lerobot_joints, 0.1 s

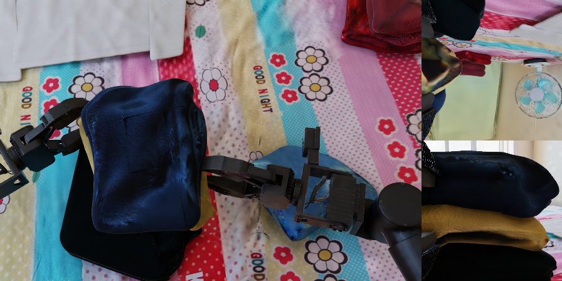R joints -9 -29 17 -90 -113 55 2, 419 -7 146, 34 93 -10, -3 -10 -99, 53. L joints -40 31 -10 -39 82 69 -38, 571 207 129, 56 -83 -8, 5 -7 100, 62. Camera 155 2 819, 44 -4 -90, -8 -100 0
{"right_j1.pos": -9.4, "right_j2.pos": -29.0, "right_j3.pos": 16.5, "right_j4.pos": -89.9, "right_j5.pos": -112.7, "right_j6.pos": 55.1, "right_j7.pos": 2.1, "right_grip.pos": 64, "left_j1.pos": -39.8, "left_j2.pos": 30.8, "left_j3.pos": -10.3, "left_j4.pos": -38.8, "left_j5.pos": 81.6, "left_j6.pos": 68.6, "left_j7.pos": -38.1, "left_grip.pos": 75}

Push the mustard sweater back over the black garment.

{"right_j1.pos": -8.2, "right_j2.pos": -28.6, "right_j3.pos": 16.7, "right_j4.pos": -91.7, "right_j5.pos": -112.8, "right_j6.pos": 54.4, "right_j7.pos": 1.4, "right_grip.pos": 64, "left_j1.pos": -40.2, "left_j2.pos": 30.7, "left_j3.pos": -10.9, "left_j4.pos": -38.3, "left_j5.pos": 81.2, "left_j6.pos": 68.8, "left_j7.pos": -38.8, "left_grip.pos": 32}
